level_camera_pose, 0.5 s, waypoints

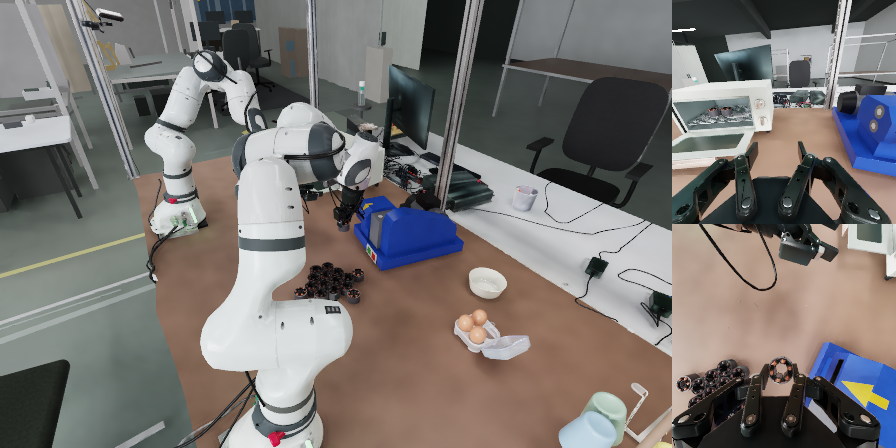R 32 707 1084, -19 96 18, 67 -1 74, 43. L -81 711 1331, 77 27 58, 60 2 -80, 68. Camera 853, 0 55 83, 100 0 0
R508677521481596518567499574043 L480678583577527558560502420068

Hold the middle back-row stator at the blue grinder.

R508677523490596527594500534002 L474679606573529562565500424066
